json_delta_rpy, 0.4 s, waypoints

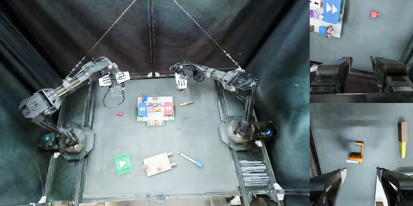R 309 -153 61, -1 0 -100, -100 3 1, 57. L 239 195 203, 1 -2 -100, -21 98 -2, 31. Camera -269 8 1036, 44 -1 -90, -5 -100 -2

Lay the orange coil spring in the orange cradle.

{"right": {"position": {"x": 7.6, "y": -1.3, "z": -11.1}, "rotation": {"roll": 0.7, "pitch": -0.6, "yaw": -1.0}, "grip": 0.89}, "left": {"position": {"x": -16.7, "y": 80.8, "z": 6.8}, "rotation": {"roll": 1.1, "pitch": 0.9, "yaw": 24.5}, "grip": 0.50}}
